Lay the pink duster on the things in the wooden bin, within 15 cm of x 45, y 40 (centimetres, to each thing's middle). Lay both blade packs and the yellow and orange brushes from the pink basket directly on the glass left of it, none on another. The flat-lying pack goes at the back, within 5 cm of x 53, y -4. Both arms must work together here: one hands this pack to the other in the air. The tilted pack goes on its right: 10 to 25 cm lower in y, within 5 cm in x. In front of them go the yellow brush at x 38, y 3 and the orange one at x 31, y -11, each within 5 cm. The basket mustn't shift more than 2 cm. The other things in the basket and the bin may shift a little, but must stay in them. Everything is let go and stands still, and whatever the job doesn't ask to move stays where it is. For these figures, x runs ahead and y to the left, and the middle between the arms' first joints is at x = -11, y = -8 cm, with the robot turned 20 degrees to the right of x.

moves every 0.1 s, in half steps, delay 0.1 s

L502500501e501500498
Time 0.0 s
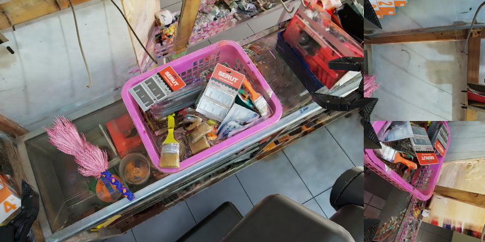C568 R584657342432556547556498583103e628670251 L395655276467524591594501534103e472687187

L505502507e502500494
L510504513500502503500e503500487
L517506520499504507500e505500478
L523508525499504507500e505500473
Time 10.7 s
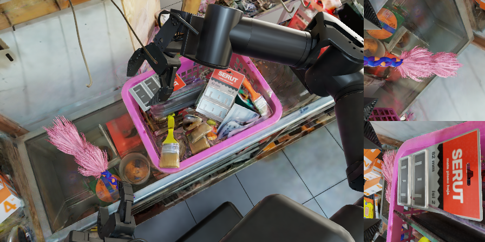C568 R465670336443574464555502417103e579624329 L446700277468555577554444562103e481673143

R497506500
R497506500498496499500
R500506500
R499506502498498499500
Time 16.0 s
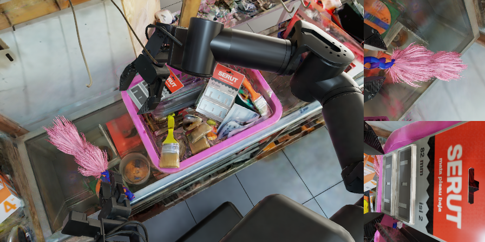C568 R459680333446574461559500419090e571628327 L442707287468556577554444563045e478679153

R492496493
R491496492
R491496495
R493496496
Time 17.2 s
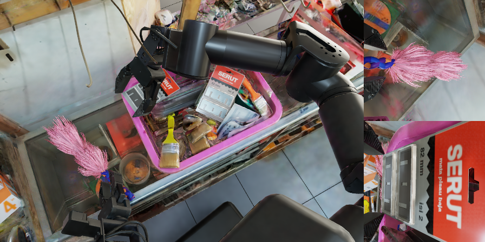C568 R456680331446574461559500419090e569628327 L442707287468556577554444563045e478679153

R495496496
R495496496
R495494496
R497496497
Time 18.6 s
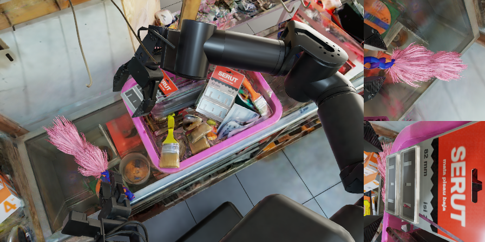C568 R455679331446574461559500419096e568628327 L442707287468556577554444563045e478679153

R505500504
R512502508
R515502510
R512504510500502500500
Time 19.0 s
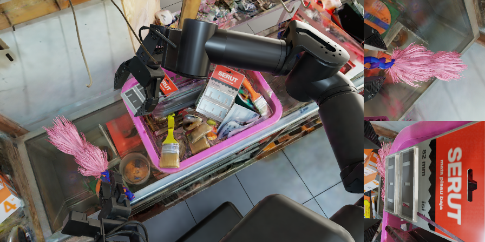C568 R456679331446574461559500419103e568628327 L442707287468556577554444563045e478679153

R512504508
R510504506
R509504508
R509504505
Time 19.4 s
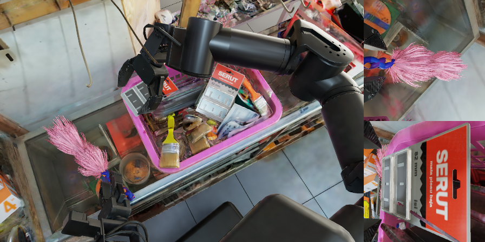C568 R458679333446574461558500419103e571628327 L442707287468556577554444563045e478679153

R509504505
R508504507
R506504505
R506504505
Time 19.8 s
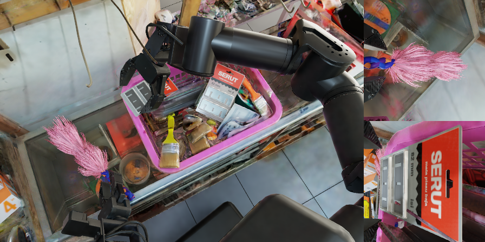C568 R459679334446574461558500419103e572628328 L442707287468556577554444563045e478679153

R506504505
R506504505500502500500
R506504505
R507504504
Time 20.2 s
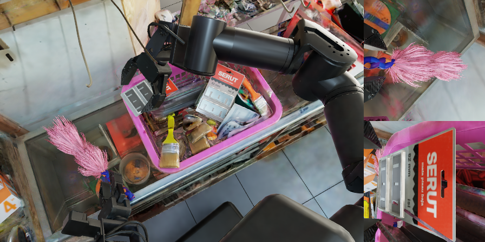C568 R460679334445574461558500418103e573628328 L442707287468556577554444563045e478679153

R506504502
R505504504
R505502504
R505502504
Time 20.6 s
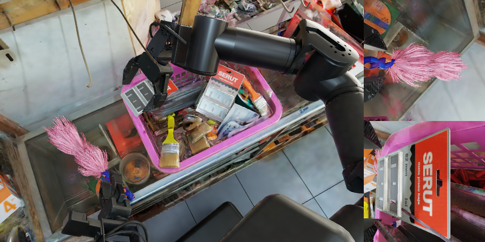C568 R461679335445574462557500418103e574628328 L442707287468556577554444563045e478679153

R505504504
R505504504
R505504504
R505502504
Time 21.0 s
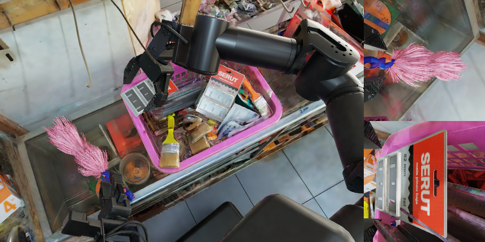C568 R462680335445574461558500418103e574628328 L442707287468556577554444563045e478679153

R503502503
R502504501
R502504501
R502504501
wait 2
R502502501500502500469 L500500500500500500460
R502502501500502500469 L500500500500500500460
R502502501500500500473 L500500500500500500464
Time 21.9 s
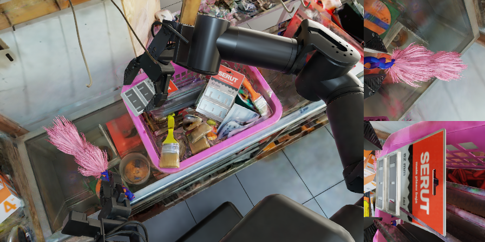C568 R462679335445574461557500418095e574628328 L442707287468556577554444563027e478679153

R502502501500500500484 L500500500500500500483
R502502501501500498484 L500500500500500500488
R502502501501500498484 L500500500500500500488
L500500500500500500488
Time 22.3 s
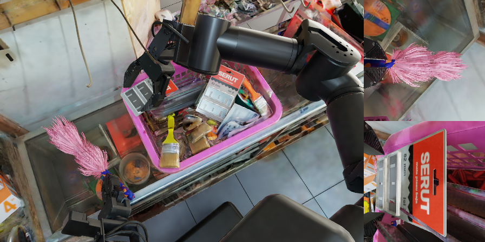C568 R462679336445574461557500418090e575628328 L442707287468556577554444563012e478679153

R500494500 L500488500
R501486498 L502476501
R501478498 L500468503
R498472499 L497464503
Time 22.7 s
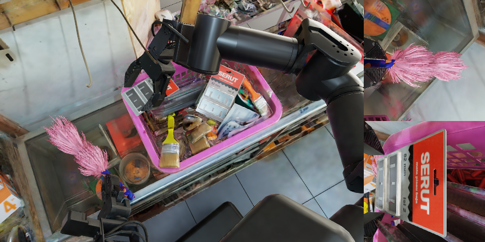C568 R462679336445575462557500418090e574628328 L442706286468556576554445563012e478679154

R497468500 L497464503
R497466497 L499464502502502501490
R494464498 L499464502
R494468498 L497470500
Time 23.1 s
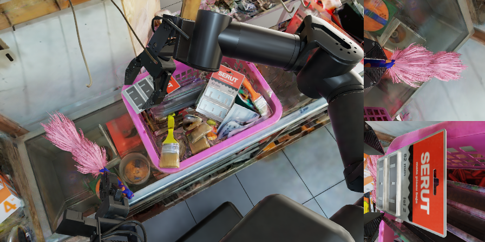C568 R463676336446575462557499418090e575626328 L442700287469556577554444563012e476680155

R494476498 L499482502
R494484495 L499492502
R495486496
R495486496
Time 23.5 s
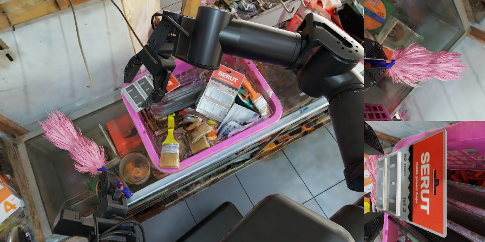C568 R463674336446575462557500418090e575625328 L442697287469556577554444562012e475680156

R495486496
R494486498
R496490499
R497494497
R497496497
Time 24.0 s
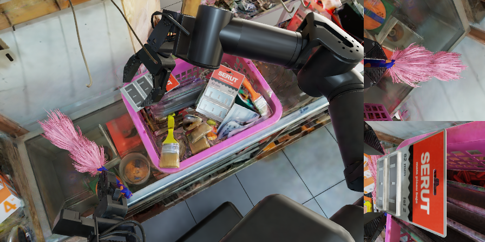C568 R463673336445575462557500418090e575624328 L442696287469556577555444562012e475680156

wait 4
R501496493499502502490e506502500
R502484473496504505490e518504500
R512474449493504508490e534506500
R524468429493504508490e548508499
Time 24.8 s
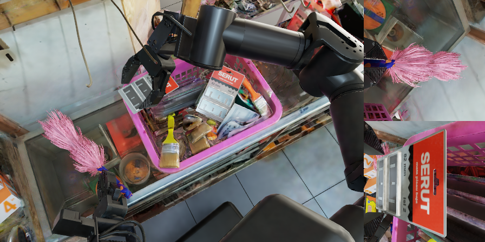C568 R462669332443572462556500417090e577625328 L442696287469556577555444562012e475680156

R539468415498506506490e558508497
R553474408e562508495
R567486410503502500490e562506493
R571498424505502497490e555504492
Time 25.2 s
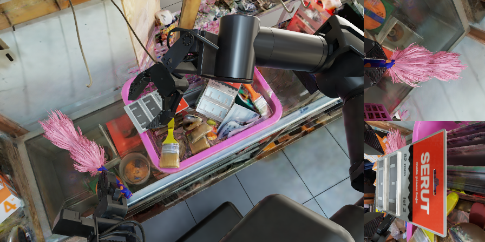C568 R470663315439569462553500415090e587626328 L442696287469556577555444562012e475680156

R564504441507500495490e543502492
R543506466507498495490e526500494
R519506487e513500498
R506504500
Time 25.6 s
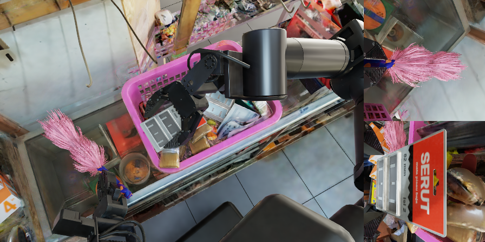C568 R480663305440572465553503415090e595626327 L442696287469556577555444562012e475680156

R503504503
R503504500
R503504500
R503504500
R502504501
hold
L491486489503502505490
L483470480508502512490
L470476461512504523490
